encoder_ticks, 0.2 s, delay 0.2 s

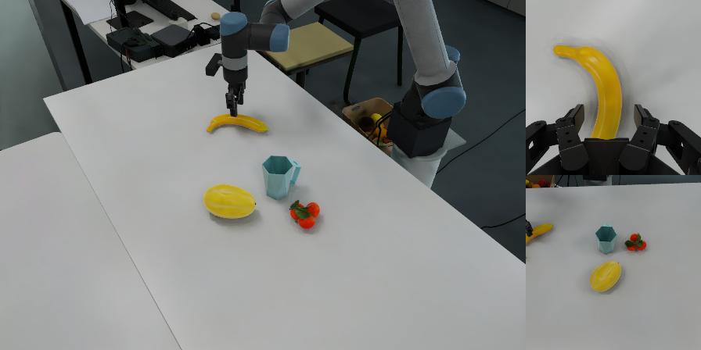R joints -213 -62 100 -128 -90 7, 583 -219 68, 0 0 -100, -64 -77 0, 60. Camera 1035 926 955, -31 -65 -70, -90 43 0
-376,1338,3184,596,1023,2128,60

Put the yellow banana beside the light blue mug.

-375,1341,3187,594,1022,2128,60
